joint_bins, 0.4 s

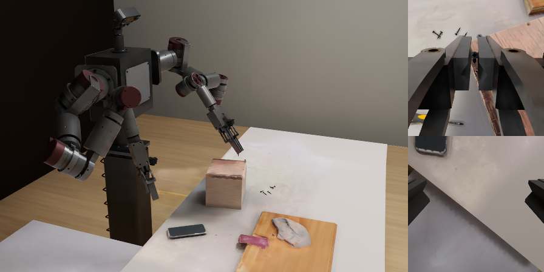R joints 136 -27 -88 -122 84 131 12, 313 -470 204, 29 -1 -96, 63 -75 20, 82. L joints 13 97 -9 -84 -38 98 -89, 466 52 200, 59 -8 -80, -19 -98 -3, 5. Camera 933 -1681 912, -32 88 -34, 94 34 0

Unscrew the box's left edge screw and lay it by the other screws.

128 128 128 128 128 128 128 254 119 92 114 116 96 94 200 0
